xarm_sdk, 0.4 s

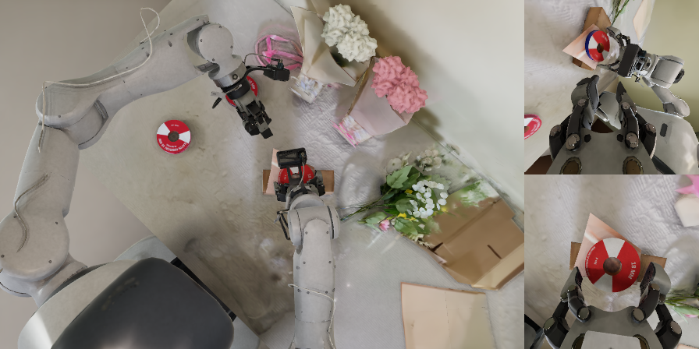R 448 12 80, 31 40 -87, 79 -62 -1, 109. L 466 142 218, -16 -78 -61, -7 -61 79, 27. Camera 276 -26 1368, 10 9 -99, 67 -74 0
right.set_servo_cartesian([448.1, 12.2, 79.6, -179.6, -30.1, 51.6])
right.set_gripper_position(767)
left.set_servo_cartesian([465.8, 142.4, 217.6, 127.7, 2.6, -9.6])
left.set_gripper_position(190)

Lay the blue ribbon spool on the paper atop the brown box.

right.set_servo_cartesian([447.2, 11.2, 84.0, -179.6, -30.1, 51.6])
right.set_gripper_position(788)
left.set_servo_cartesian([465.7, 142.4, 217.6, 127.7, 2.6, -9.6])
left.set_gripper_position(199)
